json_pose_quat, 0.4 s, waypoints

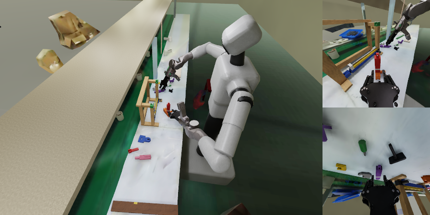R 468 -309 39, 42 26 -87, -52 85 1, 35. L 342 15 74, 61 -75 -27, -78 -63 0, 31. Camera 303 798 906, 10 -70 -71, -99 -15 0
{"right": {"position": [0.468, -0.309, 0.039], "rotation": [0.247, -0.260, 0.931, 0.072], "gripper": 0.035}, "left": {"position": [0.342, 0.015, 0.074], "rotation": [0.261, 0.718, -0.342, 0.547], "gripper": 0.031}}

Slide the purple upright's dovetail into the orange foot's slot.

{"right": {"position": [0.477, -0.303, 0.017], "rotation": [0.247, -0.260, 0.931, 0.071], "gripper": 0.036}, "left": {"rotation": [0.261, 0.719, -0.342, 0.546]}}
